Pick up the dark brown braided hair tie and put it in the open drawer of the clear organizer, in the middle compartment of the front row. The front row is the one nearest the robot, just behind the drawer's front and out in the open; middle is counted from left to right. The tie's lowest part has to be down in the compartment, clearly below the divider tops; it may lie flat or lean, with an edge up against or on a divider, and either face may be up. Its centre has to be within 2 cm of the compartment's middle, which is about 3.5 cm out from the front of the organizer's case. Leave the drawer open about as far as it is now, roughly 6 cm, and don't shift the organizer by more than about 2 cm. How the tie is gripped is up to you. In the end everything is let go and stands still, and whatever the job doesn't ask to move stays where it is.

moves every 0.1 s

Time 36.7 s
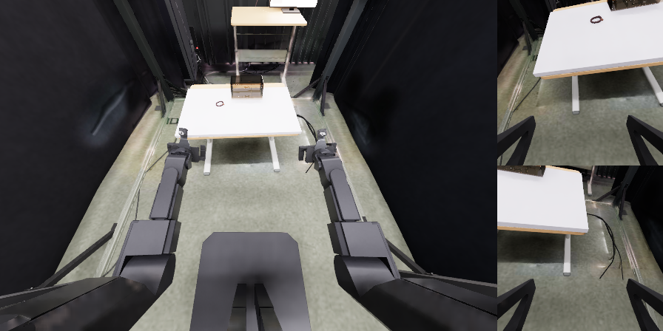C560 R574626349508551585599483500100e581606231 L436628350491553585599514502099e431606232

B505499500
R497499501 B510498500
R497499501 B515497500
R497499501 B518497500
R497500501 B520496500
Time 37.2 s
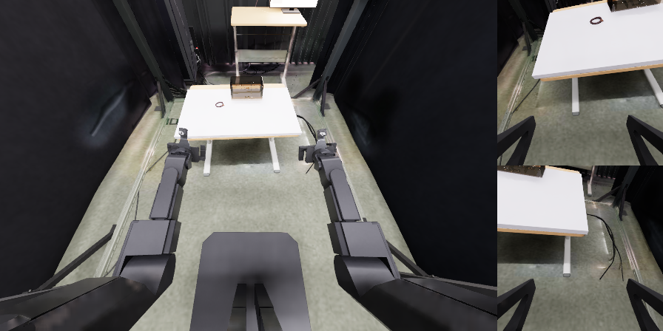C560 R574626349508551585599483500100e581606231 L436628350491553585599514502099e431606232

R497499501 B520496500
B520495500
B520495500
B520495500
B520495500
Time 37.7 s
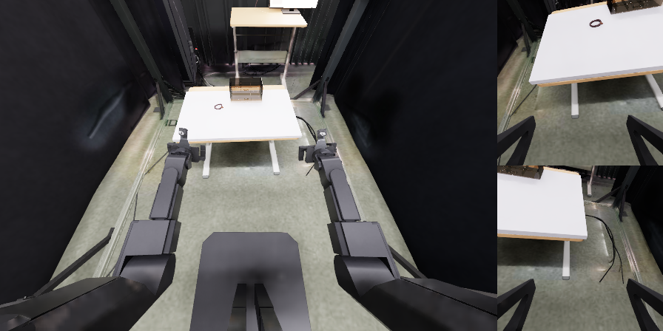C560 R574626349508551585599483500100e581606231 L436628350491553585599514502099e431606232

B520496500
B520496500
B520496500
B520495500
B520495500
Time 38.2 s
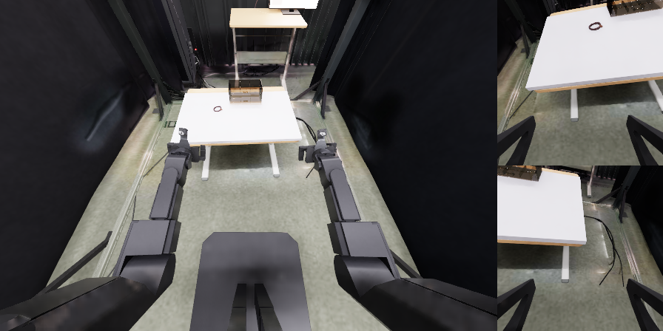C560 R574626349508551585599483500100e581606231 L436628350491553585599514502099e431606232

B520495500
B520495500
B520496500
B520496500
B520496500
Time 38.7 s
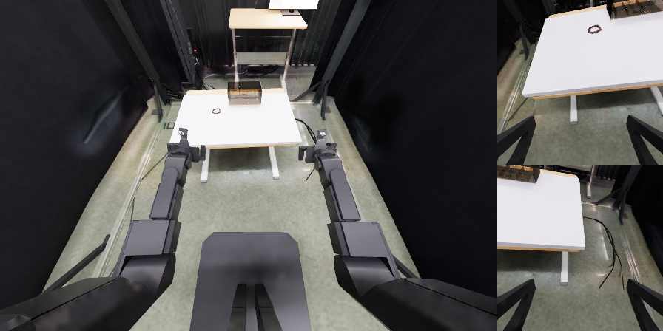C560 R574626349508551585599483500100e581606231 L436628350491553585599514502099e431606232

B520495500
B520495500
B519495500
B519495500
B519496500
